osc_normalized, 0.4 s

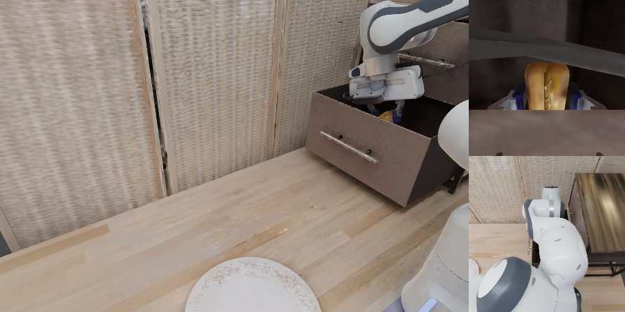R 371 -280 202, -37 0 -93, -93 -2 37, 50. Camera -80 513 567, 72 -46 -52, -53 -85 0

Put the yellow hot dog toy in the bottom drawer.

[-0.007, 0.012, -0.314, 0.016, 0.076, -0.001, -0.07]
